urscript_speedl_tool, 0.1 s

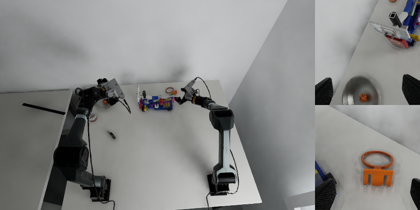R 144 982 766, -68 44 58, 64 -3 77, 92. L -241 745 604, 24 69 68, 50 51 -70, 85. Camera 1029, 0 82 57, 100 1 0

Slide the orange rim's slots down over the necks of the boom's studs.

speedl(in_tool([0.003, -0.001, -0.004, 0.00, 0.00, 0.00]), a=5) # right
rq_move(5) # right
speedl(in_tool([0.000, 0.000, 0.000, 0.00, 0.00, 0.00]), a=5) # left
rq_move(24) # left
